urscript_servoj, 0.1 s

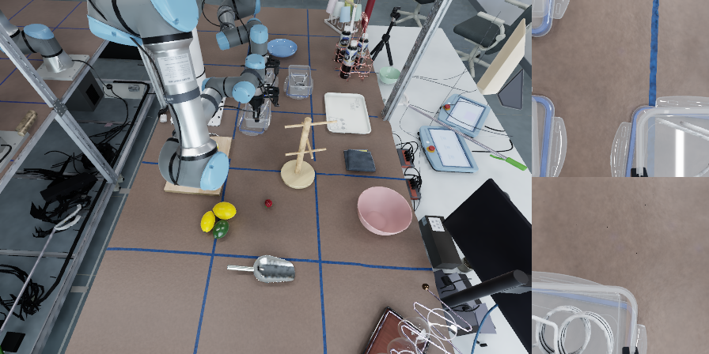R joints 23 -68 114 -91 106 72, 314 -167 92, 0 5 -100, 0 -100 -5, 3. L joints -20 -133 -100 -85 -104 -77, 313 24 93, 0 -5 -100, 0 -100 5, 3. Camera 396 -1134 1002, -2 57 -82, 100 5 1
servoj([0.4064, -1.1892, 1.9817, -1.5820, 1.8425, 1.2639]) # right
rq_move(246) # right
servoj([-0.3477, -2.3150, -1.7449, -1.4806, -1.8091, -1.3487]) # left
rq_move(246) # left

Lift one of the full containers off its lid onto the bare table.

servoj([0.5306, -1.0814, 1.8514, -1.5861, 1.9298, 1.1694]) # right
rq_move(254) # right
servoj([-0.4695, -2.3612, -1.6378, -1.5234, -1.9005, -1.2576]) # left
rq_move(255) # left
